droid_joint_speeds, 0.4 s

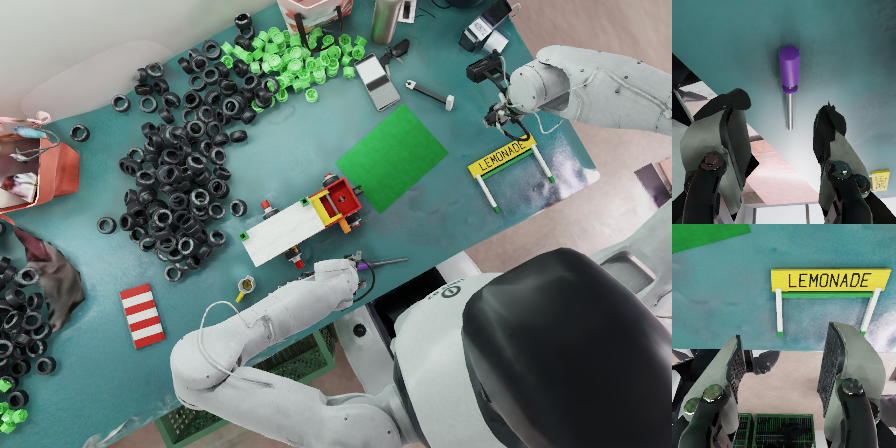R joints 63 -47 -78 -107 48 22 50, 372 -339 256, 0 0 -100, 0 -100 0, 50. L joints -1 -47 39 -124 -134 16 41, 204 125 91, -7 -21 -98, 93 -36 1, 39. Camera 296 130 1265, 4 -2 -100, -48 -88 0

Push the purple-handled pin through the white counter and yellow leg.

[0.00, 0.00, 0.00, 0.00, 0.00, 0.00, 0.00, 0.59, 0.05, -0.02, 0.00, 0.04, -0.01, -0.03, -0.01, 0.67]
